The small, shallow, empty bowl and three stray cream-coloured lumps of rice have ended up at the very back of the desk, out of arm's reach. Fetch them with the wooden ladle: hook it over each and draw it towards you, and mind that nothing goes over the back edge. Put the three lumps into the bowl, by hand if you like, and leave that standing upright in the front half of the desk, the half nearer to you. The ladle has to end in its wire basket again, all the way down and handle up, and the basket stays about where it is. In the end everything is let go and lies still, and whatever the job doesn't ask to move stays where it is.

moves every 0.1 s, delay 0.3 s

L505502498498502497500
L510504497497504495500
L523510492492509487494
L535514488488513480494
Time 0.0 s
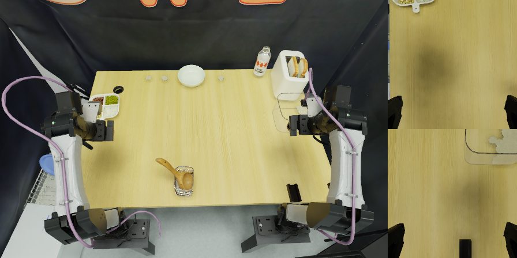C558 R595676362498587549600500504090 L416678354498589546600500502090

L548518483484517473491
L556519479482519468494
L562518476481519464491
L565519473480518462494
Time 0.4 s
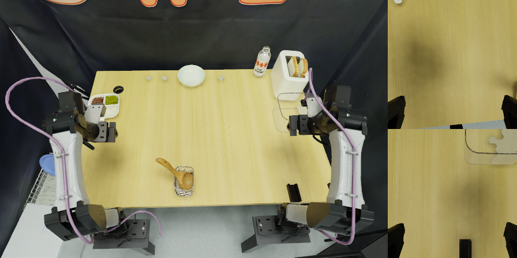C558 R595676362498587549600500504090 L421682353511591539599489497084

L567517473480516460491
L567514474480513460494
L563511476482509462493
L560509478485507465500
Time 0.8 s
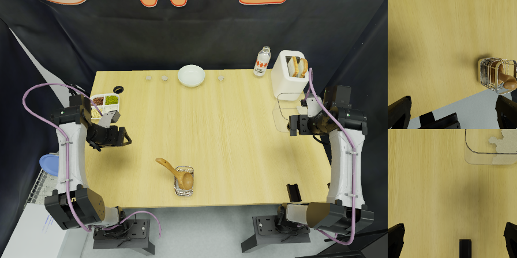C558 R595676362498587549600500504090 L436690349544588519590458487073

L554509482490503473500
L548509486494501479500
L541507491497499486500
L536504494500498490500
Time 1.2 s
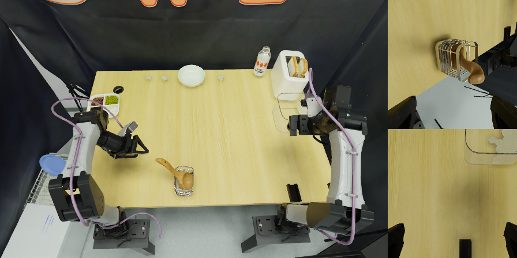C558 R595676362498587549600500504090 L453698342571571498570429489065

L529501498501497493500
L524501499500497494500
L518498501500497494500
L514496500500498495500
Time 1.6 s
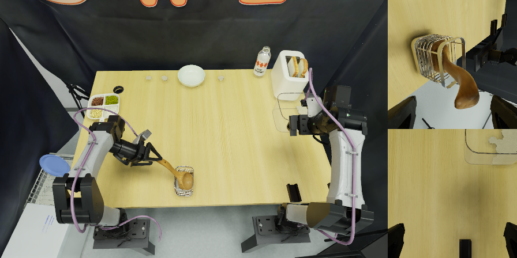C558 R595676362498587549600500504090 L465704339577563494562423490065

L510493499499498495500
L507492497499499495500
L506492495499500495500
L506492494499501495500
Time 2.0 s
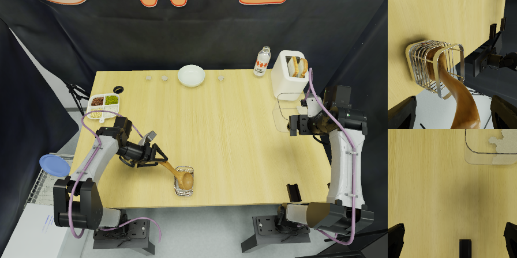C558 R595676362498587549600500504090 L469707340578562496562422491065

L505492494499501495500
L505492493498501495500
L505492493498501496500
L505492493498501496500
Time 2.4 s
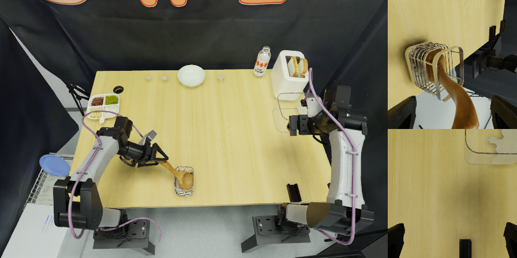C558 R595676362498587549600500504090 L470707340578562497562422492065

L505492493498501496500
L505492493498501496500
L505492493498501496500
L505493494499501496500
L503494495499500497500
L502496497
L501499497
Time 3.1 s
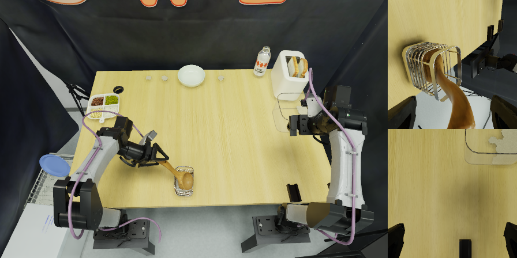C558 R595676362498587549600500504090 L470706340579561497560421491065

L500500498
L500500498
L500500498
L500500498
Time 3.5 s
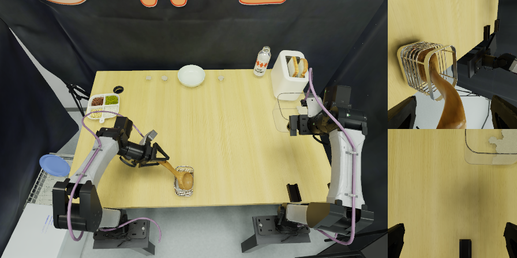C558 R595676362498587549600500504090 L471705340580560497559420491065

L500500498
L500500498
hold
hold
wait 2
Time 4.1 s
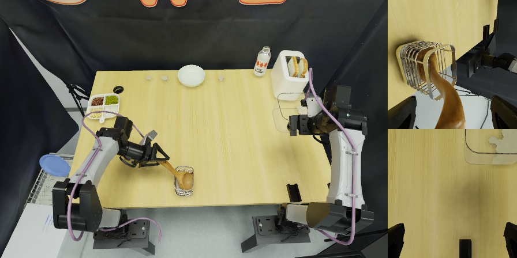C558 R595676362498587549600500504090 L471705339581559497559420492065

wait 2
L500500500500500500460
L500500500500500500460
L500500500500500500460
L500500500500500500475
L500500500500500500482
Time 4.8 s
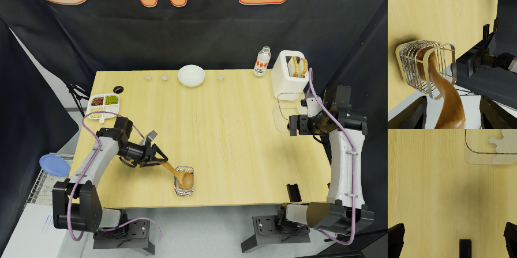C558 R595676362498587549600500504090 L471705339581559496559419492036

L500500500500500500482
L500500500500500500482
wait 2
L500498499
L500496498
L499487496
L499480494
L499469494
